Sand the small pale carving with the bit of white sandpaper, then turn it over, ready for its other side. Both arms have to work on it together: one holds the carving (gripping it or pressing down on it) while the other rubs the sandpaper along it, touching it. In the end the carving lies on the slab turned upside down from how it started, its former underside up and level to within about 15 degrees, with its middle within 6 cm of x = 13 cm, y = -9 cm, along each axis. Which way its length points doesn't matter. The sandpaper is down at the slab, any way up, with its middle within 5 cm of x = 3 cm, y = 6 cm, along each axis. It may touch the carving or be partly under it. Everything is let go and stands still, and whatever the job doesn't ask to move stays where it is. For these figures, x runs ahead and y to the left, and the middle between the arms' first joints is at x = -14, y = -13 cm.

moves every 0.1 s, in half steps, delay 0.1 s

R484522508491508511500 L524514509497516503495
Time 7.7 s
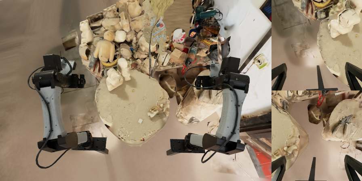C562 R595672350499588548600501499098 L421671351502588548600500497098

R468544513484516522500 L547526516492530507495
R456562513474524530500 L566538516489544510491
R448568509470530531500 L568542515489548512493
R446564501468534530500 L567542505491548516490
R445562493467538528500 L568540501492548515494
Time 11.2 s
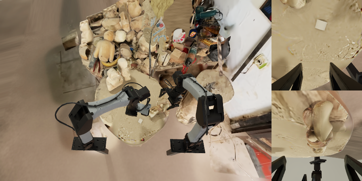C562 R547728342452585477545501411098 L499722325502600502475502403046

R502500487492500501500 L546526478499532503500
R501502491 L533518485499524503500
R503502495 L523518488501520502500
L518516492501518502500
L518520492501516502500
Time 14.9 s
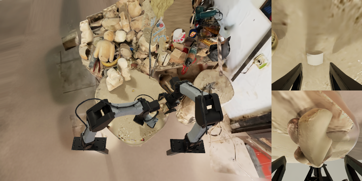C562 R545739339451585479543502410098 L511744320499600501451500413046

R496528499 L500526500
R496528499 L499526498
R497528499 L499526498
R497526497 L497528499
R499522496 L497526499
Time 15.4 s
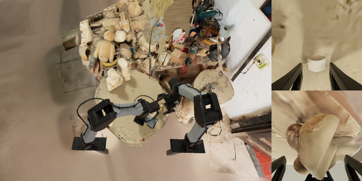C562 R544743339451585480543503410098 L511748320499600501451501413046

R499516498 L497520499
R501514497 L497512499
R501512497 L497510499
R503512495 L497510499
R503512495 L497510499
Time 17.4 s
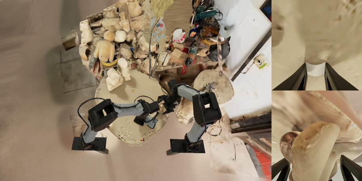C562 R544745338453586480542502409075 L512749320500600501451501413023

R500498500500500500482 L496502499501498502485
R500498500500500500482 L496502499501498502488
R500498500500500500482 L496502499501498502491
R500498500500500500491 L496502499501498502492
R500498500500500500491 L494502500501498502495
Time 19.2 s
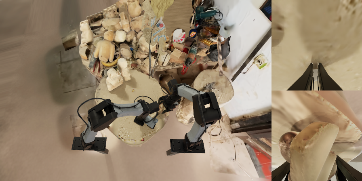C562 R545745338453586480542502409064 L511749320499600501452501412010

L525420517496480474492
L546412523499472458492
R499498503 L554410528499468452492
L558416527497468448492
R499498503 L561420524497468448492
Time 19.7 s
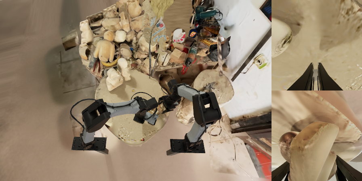C562 R545745338453586479542501409064 L513740321510599501463504407010

R499498503 L563420523497470446492
R499498504 L568414526498470444492
R499498504 L568414528497470442492
R499498503 L568416532499470441492
L567428537497468440492
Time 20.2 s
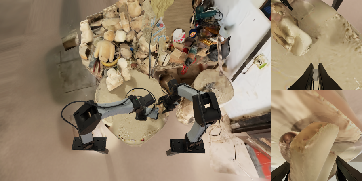C562 R545745338453586480542502409064 L519732323533594503483509402010

L566436541495468441492
L558442535499476452492
R498502501 L556448534501484460492
L553452533503490465492
R498502501 L548458530502492470492
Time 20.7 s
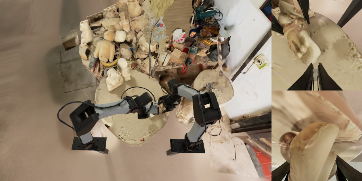C562 R545745338453586480542502409064 L525730327550586506501507400010

R498504501 L542466530501492472492
R498504501 L539474529501494477492
R498504501 L537482528501494478492
R500506500 L534486527500494481492
R500506500 L532482525502496480492
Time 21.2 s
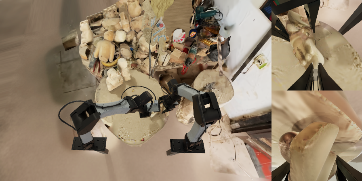C562 R544745339453586480542502409064 L528731329555583508506505400010

R499506498 L528476522503496482492
R501506496 L528472520503498484492
R501504496 L525470519503500484492
R501504496 L525472517504500486492
R503504495 L525470517504500486493
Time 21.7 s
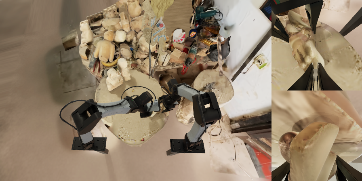C562 R544745339453586481542503409064 L529732330557582508508504400009

R501504496 L523472518504500486493
R503504495 L521472518504500488493
R503504495 L518476515505500490493
R503504495 L516480509504502492493
R503504495 L509488503
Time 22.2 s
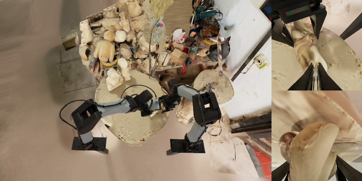C562 R544745339452586480542503409064 L531729332561579509509505401009

R503504497 L504496501
R503504497
R503504497
R503504497
R503504497
R503504497
R503504497 L522510516492496507493
R503502497 L546520529485494513493
R503502497 L544524530484492516493
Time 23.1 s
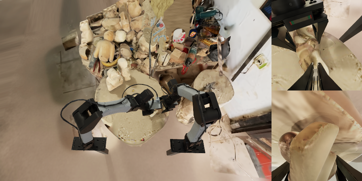C562 R544745339452585480542503409064 L535728334562578509508505400009

R503502497 L540524525491494510493
R503502497 L538520519497496503493
R501502497 L535512518499498498493
L515524506
L494536494501498496493
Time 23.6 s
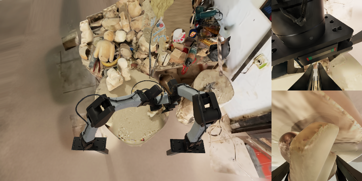C562 R544745339452585480542503409064 L546731340560579508510503401009

L463538477499500498493
L435536465497500503493
L415526455494498508493
L395534444489498518493
L411532454489498518493
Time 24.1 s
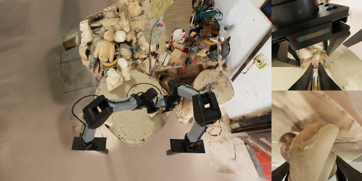C562 R544745338451585480542503409064 L538735336564576510510504401009

L423510460489498518493
R504502501 L426494462488498521493
R504502501 L456486475488498521493
R504502501 L489480493492498515493
R503502501 L532480515496498508493
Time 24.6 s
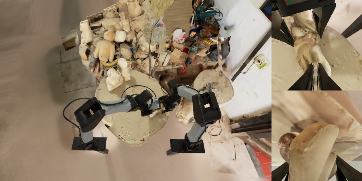C562 R544745338451585480542502409064 L531733333559580507510501401009

R503502501 L555490526
R504502501 L549508520498498507493
R503502501 L546520516497498505493
R503502501 L546518518500498500493
R503502501 L527530506502500499493
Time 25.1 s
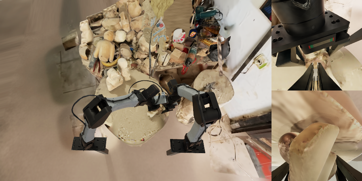C562 R544745338451585480542502409064 L544730341561579508511502401009

R503502501 L504542492503500497493
R503502501 L465540472500500500493
R503502501 L440534459499500503493
L418524451497500509493
L399534439489500518493
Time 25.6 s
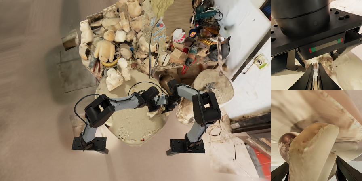C562 R544745338451585480542502409064 L542734340565576510511505401009

L416532446489500518493
L426510455489500518493
R503502501 L427492457488500521493
R503502501 L455486473490498520493
R503502501 L490480491492498513493
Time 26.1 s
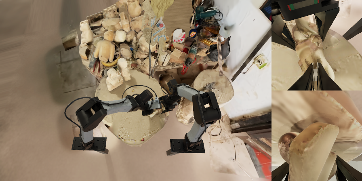C562 R544745338451585480542502409064 L532734333560579508510502401009

R503502503 L532482515496498508493
R503502501 L557488525
R503502501 L551506521498500507493
R503502501 L546518516497498505493
R503502501 L546520516501498502493
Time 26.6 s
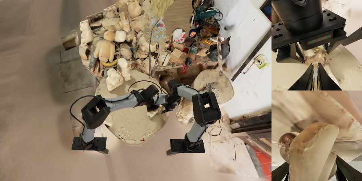C562 R544745338451585480542502409064 L542729340561579508510502401009

R503502501 L525532504502500499493
R503502501 L501544491503500497493
R503502501 L463540472500500500493
R503502501 L440534461499500503493
R503502501 L418524451495500510493
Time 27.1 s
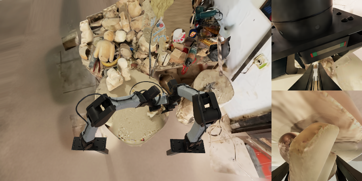C562 R544745338451585480542502409064 L544734341565576510510505401009

R503502501 L399534439489500518493
R503502501 L415534446490500520493
R503502501 L424510456489500518493
R503502503 L425492458488498521493
R503502501 L455486473490498520493
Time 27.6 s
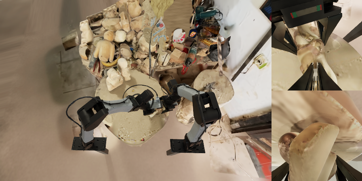C562 R544745338451585480542502409064 L534734335562578509510503401009

R503502501 L491480492492498515493
R503502501 L532480515496498508493
R503502503 L557488525
R503502503 L549508520498498507493
R503502503 L546520516499498504493
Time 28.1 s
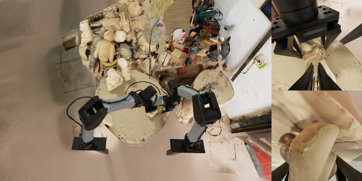C562 R544745338451585480542502409064 L539728338561579508510502401009

R503502503 L546520516501498502493
R503502501 L527532506502500499493
R503502501 L504542494503500497493
R503502503 L464540474500500500493
R503502501 L439534462499500504493
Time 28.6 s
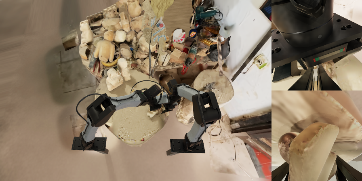C562 R544745338451585480542502409064 L545734341563577509510503401009

R503502503 L418524451497500509493
R503502503 L399534439489500518493
R503502503 L415532446489500518493
R503502501 L426510455489500518493
R503502503 L427492457488500521493
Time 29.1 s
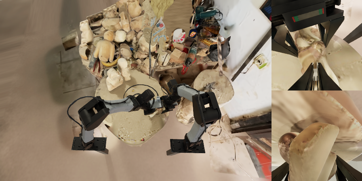C562 R544745338451585480542502409064 L536734335563577509510504401009

R503502503 L430480462489500518493
R503502503 L443468468492500513493
R503502503 L464456480497500505493
R503502503 L477452487501500502493
R503502503 L482464489
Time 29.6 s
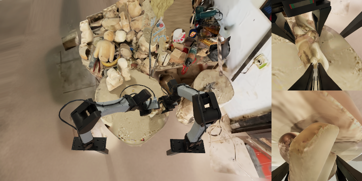C562 R544745338451585480542502409064 L528729331559581507510501401009

R503502503 L487472494
R503502503 L490480495
R503502503 L490484495
R503502503 L492482496
R503502503 L492482496
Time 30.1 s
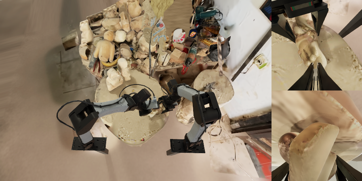C562 R544745338451585480542502409064 L527728331558581507510501401009

R503502503 L495484497
R503502503 L496488499
R503502503 L497496499
R503502503
R503502503
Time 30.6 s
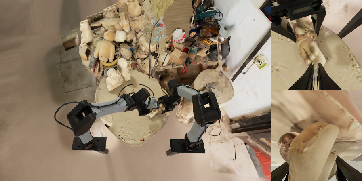C562 R544745338451585480542502409064 L526725331559581507510501401009

R503502503
R503502503
R503502503 L470508504500498506493
R503502503 L441516507500498513493
R503502501 L433520508499498515493
R503482503 L417528498496500520493
R503464503 L411536487493502523493
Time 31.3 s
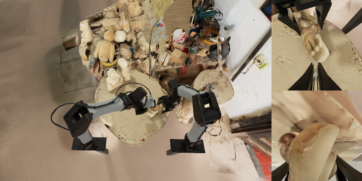C562 R544745338451585480542502409064 L520725333556582509512503401009

R501448504 L403540482492502526493
R488444515511494509490 L398538479492502526493
R467438528523490520490 L398538477492502526493
R452436539532486527490 L401538474490502527493
R442436547537482534490 L400540472490502527493
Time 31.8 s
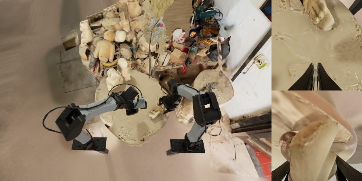C562 R547744337460589478547499412064 L502729331544589507512502401009

R434440556541482539490 L398540471490504527493
R431440559544482542490 L398540471489502525493
R427440560544482544490 L398538471489502525493
R427440558546480548490 L398538471489502525493
R427442554544480549490 L401538470487502525493
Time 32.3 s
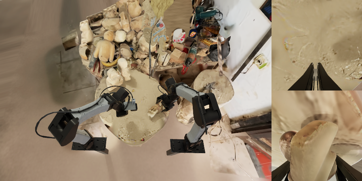C562 R542744342456589486556515419064 L484733329533594505513501401009

R428442549544478549490 L399536469488502527493
R426442550548476549490 L398536467488504527493
R429440547546478548490 L406532466487504525493
R427440548550476549490 L413532466487504523493
R428440549552474548490 L421532465486504522493
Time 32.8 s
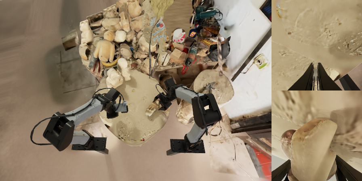C562 R537744345448585493561532427064 L469736328523597504514500401009

R433442546546476544490 L436530467487504519493
R433440546549474545490 L452538470488504515493
R434440543551472544490 L468542473489504512493
R439440537546474542490 L475542477489502510493
R440440535547474541490 L484540482492502507493
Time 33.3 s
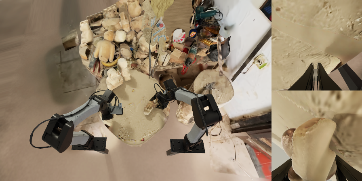C562 R531743349438578503563552443064 L460740325515599501513499401009

R441438532547474539490 L487538487493500504493
R443438532547474539490 L489538485493500504493
R450438527539478535490 L489532485491500505493
R451438525539476535490 L490530484491500503493
R451436523542476537490 L490530484491498503493
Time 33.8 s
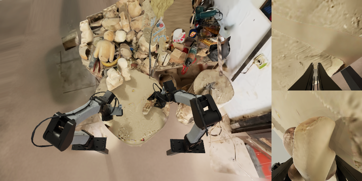C562 R527742351432573508563564456064 L460743325514599501512499401009

R449434523546472537490 L490532482491498503493
R452436520539476535490 L490528482491498503493
R458436520534480531490 L490524482491498503493
R464438518526482527490 L492520482491500503493
R466440518523484526490 L491520480489500504493
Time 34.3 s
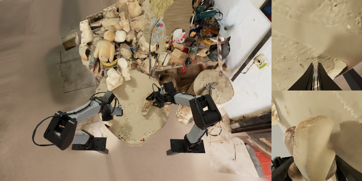C562 R525742353427568512562572467064 L460745326515599502512500401009

R468440517522486527490 L490520478489500506493
R468442517521486525490 L491518480491500503493
R469444515519486525490 L494510487494500502493
R472446510514488523490 L498504494
R474452504509490520490
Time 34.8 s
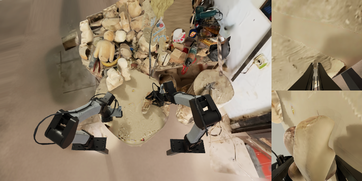C562 R523739354425564514560576475064 L458747323513599498512496401009

R480460503506492517490
R484466501504494513490
R490474501503496509490
R494484500
R497496499
